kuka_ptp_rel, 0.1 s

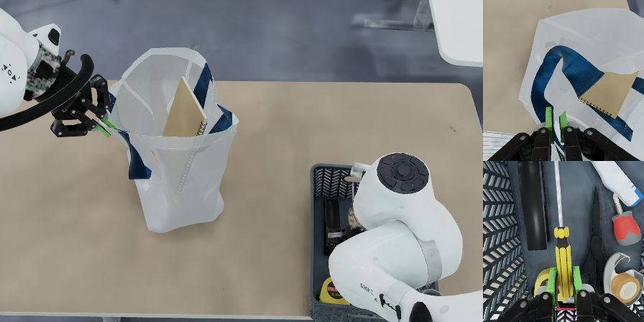R joints 10 -29 18 -158 8 137 26, 350 -241 84, 15 0 -99, -7 -100 -1, 16. L joints -4 -8 -4 -120 -29 120 -39, 535 230 228, 9 -43 -90, 66 -65 38, 7. Camera -97 -26 1045, 56 0 -83, 0 -100 0

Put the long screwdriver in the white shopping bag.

R: PTP_REL {A1 0.30, A2 -1.65, A3 -0.72, A4 2.40, A5 0.05, A6 -4.00, A7 -0.69}
R: GRIP(0.0)
L: GRIP(0.0)
